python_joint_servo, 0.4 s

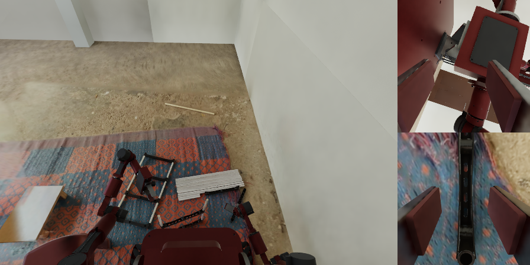R joints 115 -79 -112 -85 1 89 49, 450 -328 67, 34 -19 -92, -50 -86 -1, 41. L joints -134 -86 110 -72 -119 125 -43, 372 210 511, -83 -55 -9, 10 -31 95, 46. Camera -50 1 1460, 68 -4 -73, -3 -100 3
right.servo_j([2.010, -1.379, -1.950, -1.485, 0.024, 1.560, 0.853])
right.gripper.move(0.041)
left.servo_j([-2.347, -1.507, 1.924, -1.259, -2.073, 2.190, -0.757])
left.gripper.move(0.046)

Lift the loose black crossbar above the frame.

right.servo_j([2.004, -1.380, -1.972, -1.364, 0.023, 1.435, 0.870])
